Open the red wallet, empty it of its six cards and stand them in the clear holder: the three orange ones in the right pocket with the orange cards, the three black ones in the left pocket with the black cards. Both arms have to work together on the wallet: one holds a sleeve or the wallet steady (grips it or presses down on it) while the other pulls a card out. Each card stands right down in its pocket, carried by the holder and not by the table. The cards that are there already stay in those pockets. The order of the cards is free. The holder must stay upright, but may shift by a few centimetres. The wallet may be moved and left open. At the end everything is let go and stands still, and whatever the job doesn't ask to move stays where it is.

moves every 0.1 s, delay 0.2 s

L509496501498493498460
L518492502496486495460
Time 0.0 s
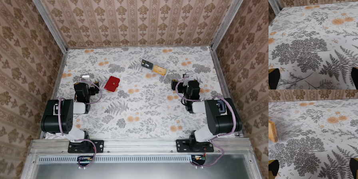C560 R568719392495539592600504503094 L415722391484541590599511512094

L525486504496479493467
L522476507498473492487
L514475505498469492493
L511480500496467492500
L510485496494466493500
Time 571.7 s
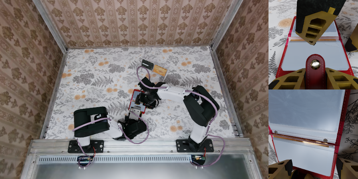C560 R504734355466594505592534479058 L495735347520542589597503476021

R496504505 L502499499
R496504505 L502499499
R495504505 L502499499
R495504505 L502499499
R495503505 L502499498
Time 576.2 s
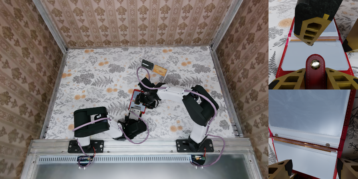C560 R503735356465593507591536479057 L495735347520542589597503476021

R500501500500500500495 L502499499
L502499499
L502499499
L502499499
L502499499
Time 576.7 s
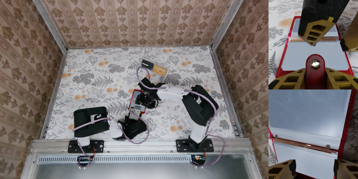C560 R503735356465593507591536479049 L495735347520542589597503476021

L502499499
L502499499
L502499499
L502499499
L502499499
L502499499
L502499499
L502499499
L502499499
L502499499
L502499499
L502499499
L502499499
L502499499
L502499499
R500500499500500500495 L502499499
R500500499500500500495 L502499499
R499500499500500501492 L502499499
R499499500500500501495 L502499499
R498499500 L502499499
R497498501 L502499499
R497498501 L502499499
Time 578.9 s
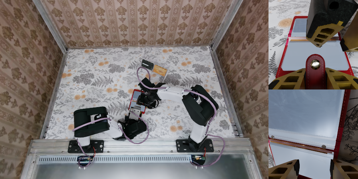C560 R504736356466594507591534479040 L495735347520542589597503476021

R497498501 L502499499
R497498500 L502499499
R496498500 L502499499
R497498500 L502499499
R497498501 L502499499
R497499501 L502499499
R497498501 L502499499
R497498501 L502499499
R497498501 L502499499
R497498501 L502499499
R497498501 L502499499
R497498501 L502499499
R497498501 L502499499
R497499501 L502499499
R498497502 L502499499
R498496502 L502499499
R498495503 L502499499
R498494503 L502499499
R498493503 L502499499
R498492503 L502499499
R497492502 L502499499
R497492502 L502499499
R497492502 L502499499
R498492503 L502499499
R498492502 L502499499
R497492502 L502499499
R497492502 L502499499
R497492502 L502499499
R498492502 L502499499
R498492502 L502499499
R497492502 L502499499
R498492502 L502499499
R498492502 L502499499
R498491503 L502499499
R498490503 L502499499
R497489503 L502499499
R498488503 L502499499
R498488503 L502499499
R498489503 L502499499
R497489503 L502499499
R498489503 L502499499
R498489503 L502499499
R498489503 L502499499
R498489503 L502499499
R498489503 L502499499
R498490503 L502499499
R497491503 L502499499
R497493502 L502499499
R497494502 L502499499
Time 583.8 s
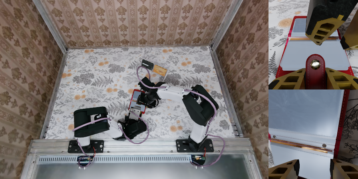C560 R504735356467594506592534478040 L495735347520542589597503476021

R497494501 L502499499
R497494501 L502499499
R497494501 L502499499
R497494501 L502499499
R497494501 L502499499
R497495501 L502499499
R497496501 L502499499
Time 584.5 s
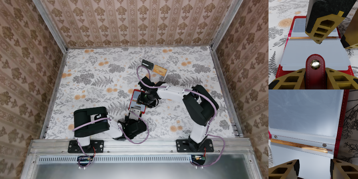C560 R504734356467594506591534478040 L495735347520542589597503476021

R498498501 L502499499
R498499501 L502499499
R497499501 L502499499
R497499501 L502499499
R497499501 L502499499
R497499501 L502499499
R497499501 L502499499
R498499501 L502499498
R498499501 L502499499
R498499501 L502499499
R499498501501500501520 L502499499
R501498501501500501520 L502499499
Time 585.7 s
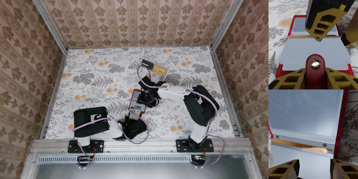C560 R504733357466594507591534478040 L495735347520542589597503476021

R503499500500500500511 L502499499
R505502497 L502499499
R506499496499499499516 L502499499
R506495496499500498515 L502499499
R507490496499500498508 L502499499
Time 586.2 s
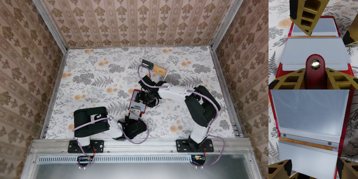C560 R503731357464593508590537479064 L495735347520542589597503476021

R508489495498500497500 L502499499
R510491494497500496500 L502499499
R511493492496500495500 L502499499
R512499492495500495500 L502499499
R512504492495500495500 L502499499
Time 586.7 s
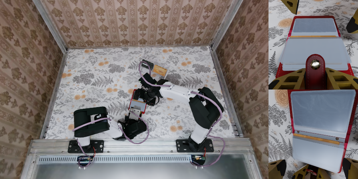C560 R502724358461591511589540480075 L495735347520542589597503476021

R512508492495500495500 L502499499
R511508492496500495500 L502499499
R510508492496500495500 L502499499
R508507494497500496500 L502499499
R507507495498500497500 L502499499
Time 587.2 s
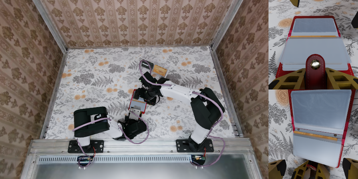C560 R503723358462592510590539479075 L495735347520542589597503476021

R507506496498500497500 L502499499
R506506496498500497500 L502499499
R506506496498500497500 L502499499
R506506496498500497500 L502499499
R506506496498500497500 L502499499
R506506496498500497500 L502499499
R506506496498500497500 L502499499
R505506497498500497500 L502499499
R504505498 L502499499
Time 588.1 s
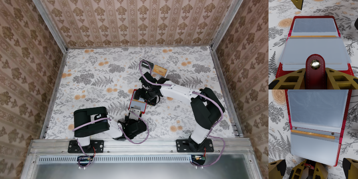C560 R503723357463593508590538479075 L495735347520542589597503476021

R504505498 L502499499
R503504499 L502499499
R503504500 L502499499
R503504500 L502499499
R502504500 L502499499
R502504500 L502499499
R502504500 L502499499
R502504500 L502499499
R502504500 L502499499
R502504500 L502499499
R502504500 L502499499
R502504500 L502499499
R501504500 L502499499
R501503499 L502499499
R501503499 L502499498
R498502502501500496519 L502499499
R494501506501501493519 L502499499
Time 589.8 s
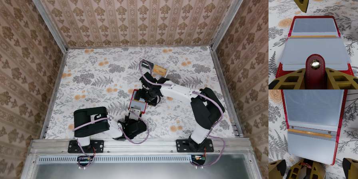C560 R504724356465593507591536479075 L495735347520542589597503476021

R491500510503501490510 L502499499
R490501511503502488500 L502499499
R492504507502502486500 L502499499
R493504506502503485500 L502499499
R494505507502504484500 L502499499
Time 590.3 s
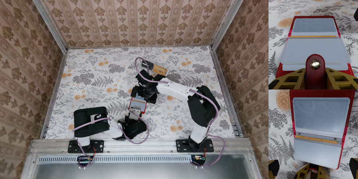C560 R501722361470595511593531480093 L495735347520542589597503476021

R495505506502504484500 L502499499
R496505506502504484500 L502499499
R497505506502505483500 L502499499
R501509503501504487500 L502499499
R504514499500504490500 L502499499
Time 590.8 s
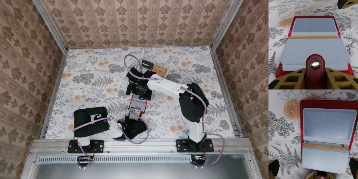C560 R496720365484597515596519481093 L495735347520542589597503476021

R507517496499503492500 L502499499
R505519496499503494500 L502499499
R504521496499503495500 L502499499
R504523495499502495500 L502499499
R504522495499502495500 L502499499
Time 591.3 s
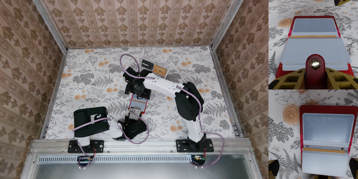C560 R496721367490598516597514480093 L495735347520542589597503476021

R502522496499502496500 L502499499
R500522498500502496500 L502499499
R500521498500502496500 L502499499
R500520498500502496500 L502499499
R501517497500502497500 L502499499
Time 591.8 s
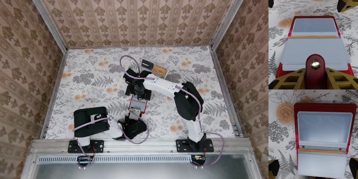C560 R497723366491598515597512479093 L495735347520542589597503476021

R501516497500502497500 L502499499
R501516497500502497500 L502499499
R500514498501502497500 L502499499
R500514498500502497500 L502499499
R501514497500502497500 L502499499
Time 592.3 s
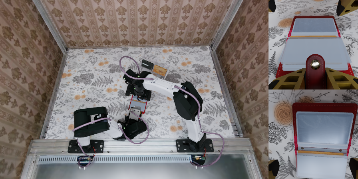C560 R497724366492599515597511479093 L495735347520542589597503476021

R501514497500502497500 L502499499
R501514497500502497500 L502499499
R501514497500502497500 L502499499
R501514497500502497500 L502499499
R500513497500502497500 L502499499
R499509498 L502499499
R499504500 L502499499
L502499499
L502499499
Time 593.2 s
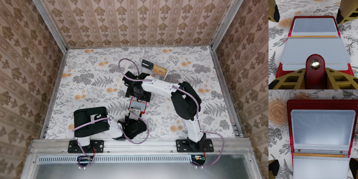C560 R497728365495599515597509478093 L495735347520542589597503476021

L502499499
R501503500 L502499498
R501505500500500499500 L502499499
R501507499 L502499499
R501508499499500498500 L502499499
R501509499498499498500 L502499499
R500509499498499498500 L502499499
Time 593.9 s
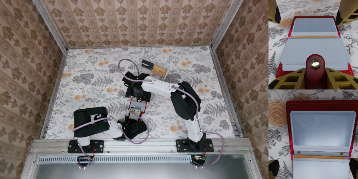C560 R497729365495599515597508477093 L495735347520542589597503476021

R500507499 L502499499
R500505499499499499500 L502499499
R499502499 L502499499
R499502499 L502499499
L502499499
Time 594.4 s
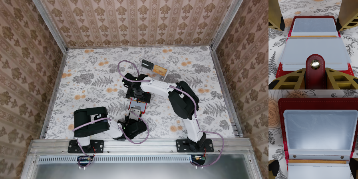C560 R498732365497599514597506477093 L495735347520542589597503476021

L502499499
L502499499
L502499499
L502499499
L502499499
L502499499
L502499499
L502499499
L502499499
L502499499
R500501500499500499500 L502499499
R500503500 L502499499
R500504500 L502499499
R499502500499500500500 L502499499
R499501500 L502499499
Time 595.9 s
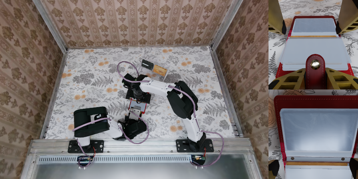C560 R498733364499599512597504477093 L495735347520542589597503476021

R499503500499500499500 L502499499
R499504500 L502499499
R499504500 L502499499
L502499499
R499498501 L502499499
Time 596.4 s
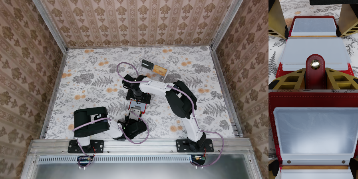C560 R498735364500599511597502477093 L495735347520542589597503476021

R498498501 L502499499
R498498501 L502499499
R499498501 L502499499
R499498501 L502499499
R499498501 L502499499
R499498501 L502499499
R499498501 L502499499
R499498501 L502499499
R499498501 L502499499
R499498501 L502499499
R499498501 L502499499
R499498501500500500495 L502499499
R499498501500500500495 L502499499
R499498501500500500490 L502499499
R500498501500500500490 L502499499
R501498501500500500490 L502499499500500497490
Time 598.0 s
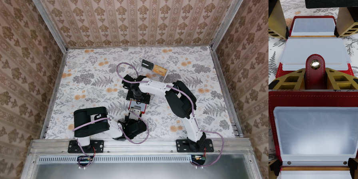C560 R498736364500599511597503477088 L495735347520542589597504476021

R501498500500500500490 L502499499499500497490
R501498500499501500495 L502499499499499497490
R501498500499501500495 L502499499499499497490
R501499500499501500495 L502499499499499497490
R501499500499501500505 L502499499500499497490
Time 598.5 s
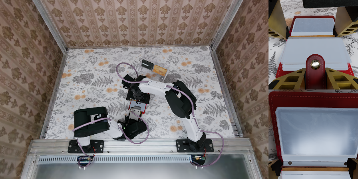C560 R497736364500599512598503479086 L495735347520542589597504476021

L502499499500499497490
L502499499499499497490
L502499499499499497490
L502499499500499497490
L502499499499499497490
L502499499499499497490
L502499499500499497490
L502499499
L502499499500500497490
L502499499499500497490
L502499499
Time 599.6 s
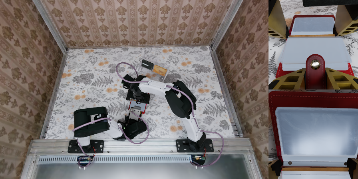C560 R497735364500599511598503479086 L495735347520542589597504476021

R500500499500501500514 L502499499
R500500499500501500507 L502499499
L502499499
L502499499500499497490
L502499499500499497490
L502499499499499497490
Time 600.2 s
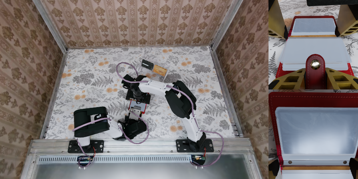C560 R498735364500599511597502478093 L495735347520542589597504476021

L502499499499499497490
L502499499500500497490
L502499499500500497490
L502499499500499497490
L502499499499499497490
L502499499499499497490
L502499499499499497490
L502499499499499497490
L502499499499499497490
L502499499499499497490
L502499499499499497490
L502499499499499497490
L502499499499499497490
L502499499499499497490
L502499499499499497490
R500500500500501500500 L502499499499499497490
L502499499499499497490
L502499499499499497490
L502499499499499497490
L502499499499499497490
L502499499499499497490
L502499499499499497490
L502499499499499497490
L502499499499499497490
L502499499499499497490
L502499499499499497490
L502499499499499497490
L502499499499499497490
L502499499499499497490
L502499499499499497490
R500500501500500500495 L502499499499499497490
R500500500500500500495 L502499499499499497490
R500500500500500500490 L502499499499499497490
R500500500500500500490 L502499499499499497490
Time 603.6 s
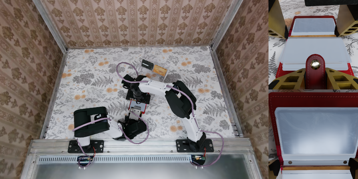C560 R498735364500599511597502477090 L495735347520542589597504476021

R500500501500500500490 L502499499499499497490
R499500501500500501490 L502499499499499497490
R498500501500500501495 L502499499499499497490
R498500501500500501495 L502499499500499497490
R498500500500500501495 L502499499
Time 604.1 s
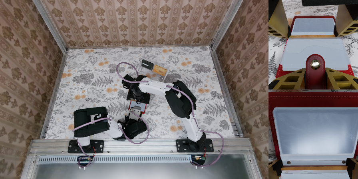C560 R498735364501599511597502477084 L495735347520542589597504476021

R498500500500500501505 L502499499
R498500500 L502499499
R498500500 L501499499
R498500501 L502499499
L502499499
R498500500 L501499499
R498500500 L502499499
R498500500 L502499499
R498500501 L502499499
L502499499
R498500500 L501499499
R498500500 L502499499
R499499503 L501499499
R501498506 L501499499
R501497509 L502499499
R501496510 L502499499
R502496513 L502499499
R502496515 L501499499
R502497516 L501499499
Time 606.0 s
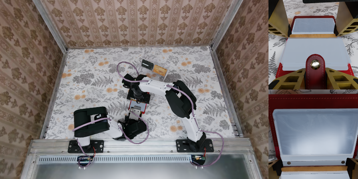C560 R498735365500600510597502476084 L495735347520542589597504476021

R502498517 L501499499
R503499517 L501499499
R503499517 L502499499
R503500516502498499500 L502499499
R502500512503498499500 L501499499
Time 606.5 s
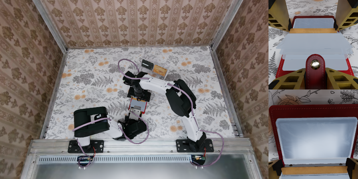C560 R499734367500600508597502475084 L495735347520542589597504476021

R500500509503498499500 L501499499
R500501508503498499500 L502499499
R500501507503497499500 L502499499
R500500507503497499500 L502499499
R500501507502498499500 L502499499
R500501507502498499500 L502499499
R500501507503498499500 L502499499
R500500508503498499500 L501499499
R500501508503498499500 L501499499
R500501507503498499500 L501499499
R500501507503498499500 L501499499
R500501507502498499500
R501500512502498499500 L501499499
R502499517503497499500 L501499499
R503498522503498499500 L501499499
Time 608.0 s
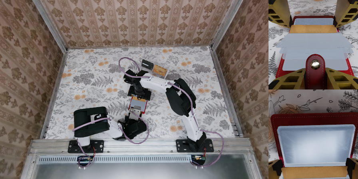C560 R500734369500600508597502475084 L495735347520542589597504476021

R504498523503498499500 L501499499
R504497524503498499500 L501499499
R503497522503497499500 L502499499
R502497520502497499500 L501499499
R501498514502497500500 L502499499
